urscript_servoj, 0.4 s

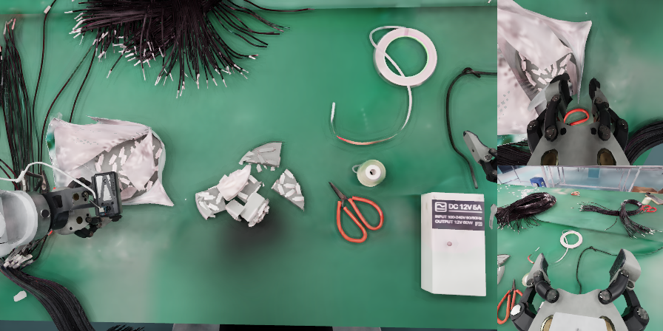R joints -98 -75 114 -113 -64 -30 29, 460 -343 175, 94 25 -25, 26 -97 0, 120. L joints 14 -15 19 -99 56 -33 -5, 336 298 38, 16 -48 -86, -98 -17 -8, 34. Camera 301 4 874, 13 5 -99, 1 -100 -5
servoj([-1.7094, -1.3119, 1.9857, -1.9755, -1.1173, -0.5167, 0.4986]) # right
rq_move(0) # right
servoj([0.2459, -0.2620, 0.3239, -1.7345, 0.9715, -0.5727, -0.0869]) # left
rq_move(183) # left

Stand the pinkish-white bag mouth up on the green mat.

servoj([0.2458, -0.2610, 0.3236, -1.7309, 0.9795, -0.5683, -0.0786]) # left
rq_move(160) # left
